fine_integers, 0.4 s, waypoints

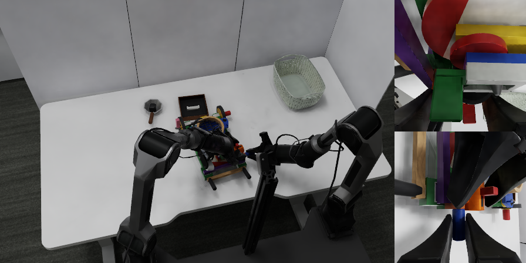R 255 -106 67, 55 56 -62, 70 9 71, 13. L 274 -67 73, 11 -71 -70, 99 17 -1, 52. Camera -433 230 1231, 57 -12 -81, -21 -98 0
25526,-10643,6725,15539,22124,13011,1340,27362,-6712,7296,15787,18774,-6743,5228

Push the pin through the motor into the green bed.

25506,-10384,6741,15513,22149,13098,0,27356,-6717,7296,15801,18762,-6735,5406
